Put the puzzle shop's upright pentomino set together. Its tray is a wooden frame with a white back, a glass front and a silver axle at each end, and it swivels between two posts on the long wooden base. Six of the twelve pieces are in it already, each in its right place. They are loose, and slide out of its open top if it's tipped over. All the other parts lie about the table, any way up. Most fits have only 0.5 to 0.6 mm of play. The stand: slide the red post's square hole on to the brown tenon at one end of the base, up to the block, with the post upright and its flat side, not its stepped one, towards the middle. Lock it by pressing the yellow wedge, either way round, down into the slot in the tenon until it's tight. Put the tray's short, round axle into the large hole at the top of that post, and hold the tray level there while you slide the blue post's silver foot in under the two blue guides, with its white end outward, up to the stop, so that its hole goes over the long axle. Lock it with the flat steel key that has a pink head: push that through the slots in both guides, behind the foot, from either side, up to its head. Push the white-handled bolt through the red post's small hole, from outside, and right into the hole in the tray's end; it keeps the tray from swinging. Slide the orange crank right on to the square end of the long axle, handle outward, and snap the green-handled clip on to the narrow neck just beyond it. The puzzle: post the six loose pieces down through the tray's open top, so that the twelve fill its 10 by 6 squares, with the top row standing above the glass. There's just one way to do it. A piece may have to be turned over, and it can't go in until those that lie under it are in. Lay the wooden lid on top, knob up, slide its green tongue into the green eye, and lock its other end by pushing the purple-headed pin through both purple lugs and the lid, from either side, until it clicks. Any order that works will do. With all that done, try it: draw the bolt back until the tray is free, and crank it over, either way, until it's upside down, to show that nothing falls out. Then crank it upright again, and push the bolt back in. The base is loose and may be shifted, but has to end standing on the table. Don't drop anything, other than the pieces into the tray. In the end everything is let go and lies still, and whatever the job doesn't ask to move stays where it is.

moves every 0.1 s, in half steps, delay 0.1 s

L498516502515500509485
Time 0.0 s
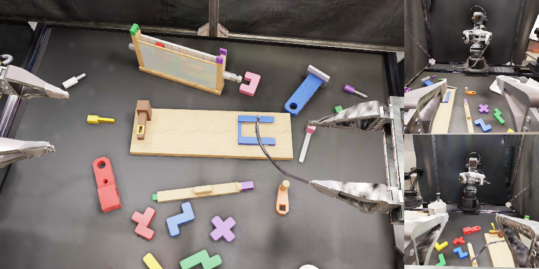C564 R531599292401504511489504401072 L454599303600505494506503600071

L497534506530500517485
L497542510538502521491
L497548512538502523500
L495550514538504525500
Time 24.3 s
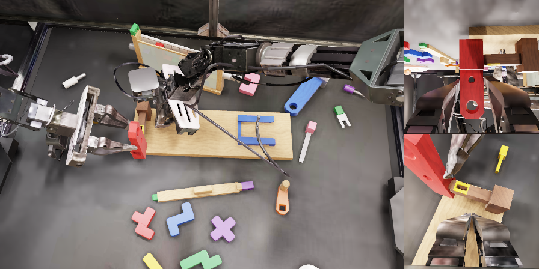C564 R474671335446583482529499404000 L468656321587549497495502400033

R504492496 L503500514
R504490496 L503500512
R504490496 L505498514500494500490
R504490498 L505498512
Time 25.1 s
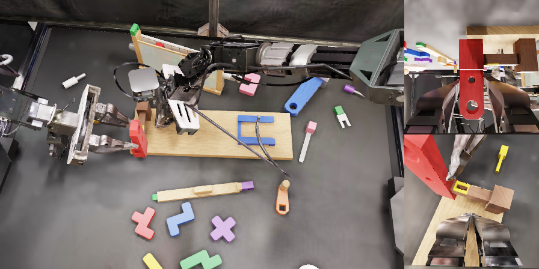C564 R474671335446583482529499404000 L468656322587549498497501400033

R504490496 L500500500
R504490498 L500500500500500500490
R504490496
R504490496
R504490498
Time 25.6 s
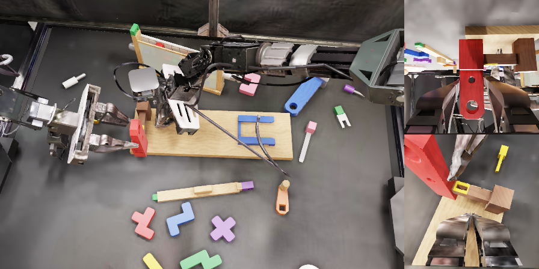C564 R474671335446583482529499404000 L468656323587549498497502400033

R504490498
R504490498 L500500504
R504490496 L499502510500498502490
R504490496 L499500512
R504490498 L499500516
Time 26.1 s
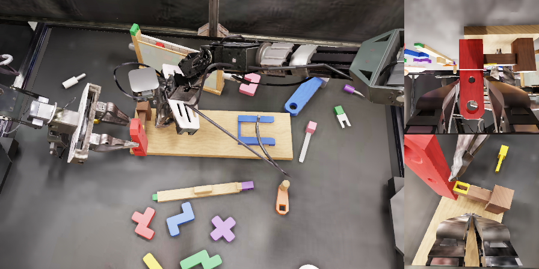C564 R474671335446583482529499404000 L468656323587549498496502400033

R504490498 L500502518
R504490496 L502500518
R504490496 L500500520
R504490498 L500500520
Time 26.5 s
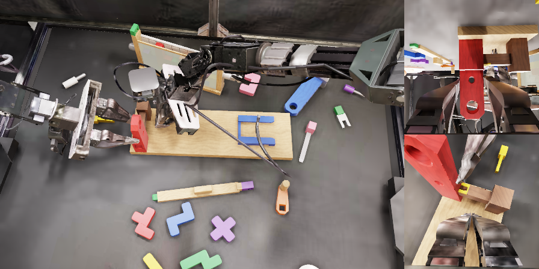C564 R474671335446583483529499404000 L468656326587550498497503400033

R504490498 L500498518
R504490496 L500500518
R504492498 L500500520
R504490496 L500500518
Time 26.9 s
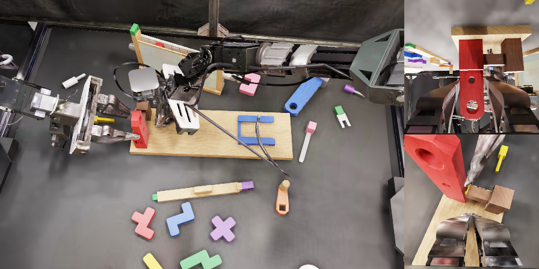C564 R474671335446583483529499404000 L468656328587550498497503400033

R504490498 L501498512
R504490496 L499500506
R504490496 L498500504
R504490496
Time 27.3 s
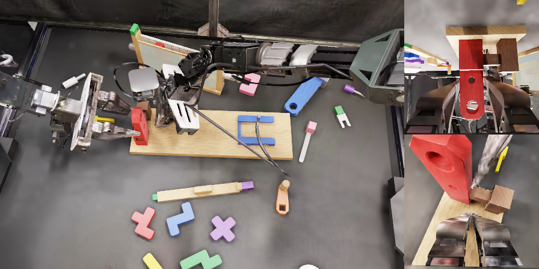C564 R474671335446583483529499404000 L468656329587550498497503400033

R504490498 L500500504
R504490496
R504490496 L498500504
R504490498
R504492496
R504490496
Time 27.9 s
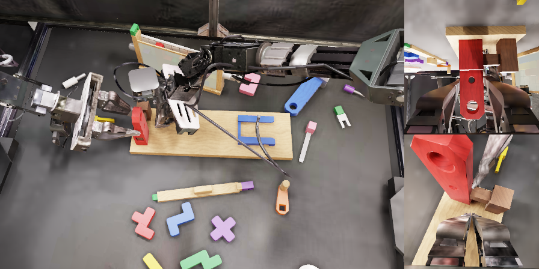C564 R474671335446583483529499404000 L468656329587550499497502400033

R504490496 L499500508
R504490496 L499502512
R504490498 L497502516
R504490496 L497502514
R504490496 L499502516
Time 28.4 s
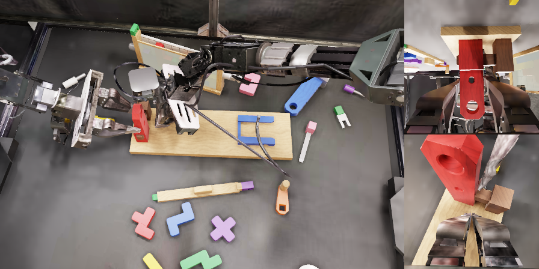C564 R474671335446583483529499404000 L468656331587550499497502400033

R504490496 L499502516
R504490496 L499500516
R504490496 L499502514
R504490496 L499502514
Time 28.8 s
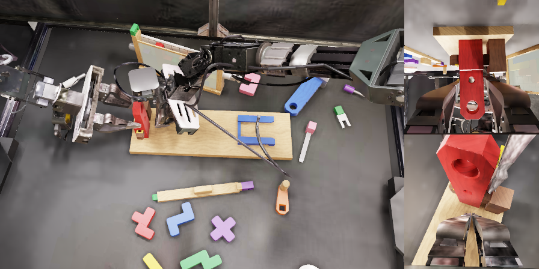C564 R474671335446583483529499404000 L469656334587550499497502400033

R504490496 L499502516
R504488496 L497500516502498500490
R504490496 L497500516
R504490498 L499498512
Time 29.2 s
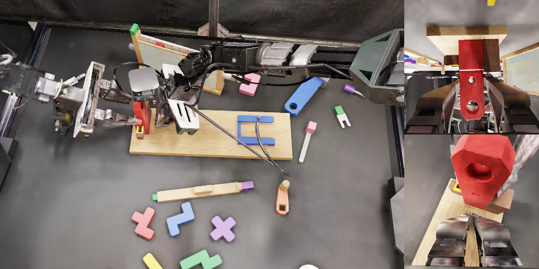C564 R474671335446583483529499404000 L469656336587550499497502400033

R504490496 L497500512
R504488496 L499500510
R504490496 L497500512
R504490496 L499500510
R504488496 L499500510
R504492496 L497500510
R504490496 L499500510
R504490498 L497500510
R503490494 L499500510
R504490496 L497500510
R502490496 L499500512
R504488496 L499500510
R504490496 L497500510
R502490496 L499498512
R504490496 L499500512
R504488496 L497500510
R504490496 L499500510
R504490496 L497500510
R504492496 L497502512
R504488496 L498502504500498500514
R504484498 L500502496500500500512
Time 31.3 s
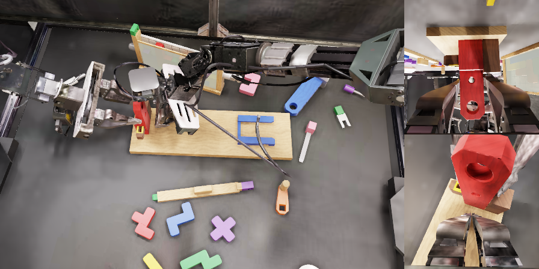C564 R474671335446583483529499404000 L469656336587550499497503400033

R504484498 L500500496500500500510
R504484496 L503498488
R504458496 L487490487
R504438496 L477482486
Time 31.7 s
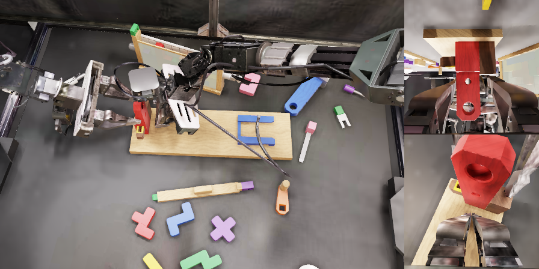C564 R474671335447583483529499404000 L468657337586550500499502400043

R500424496 L471478486
R494412501503500506500 L475480484500506498500
R486410503505500510500 L482486481500506500500
R484422503505500512500 L486484479500508500500
